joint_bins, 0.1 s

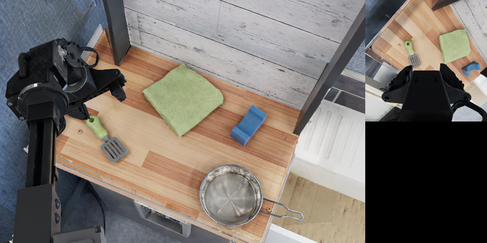R joints 36 1 22 -13 61 -7, 260 149 142, 17 -14 -97, 73 -64 23, 49. Camera 65 -77 770, 32 16 -93, 44 -90 0

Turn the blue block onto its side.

122 129 128 128 128 129 255
